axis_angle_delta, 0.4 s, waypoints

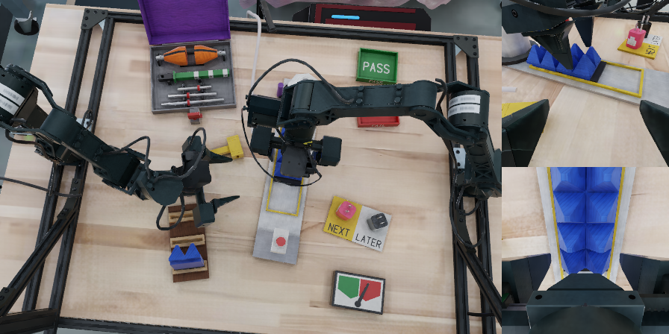R 15 -46 44, -20 2 -98, -10 -100 0, 79. L -44 85 63, 25 -88 -40, -96 -27 0, 79. Camera -258 27 964, 26 2 -97, 8 -100 0

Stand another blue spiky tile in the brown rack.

right position: 0.1 0.0 -1.8; rotation: 0.52 -0.58 0.63 0.1; gripper: 8.0
left rotation: -0.92 0.39 0.05 0.1; gripper: 8.0
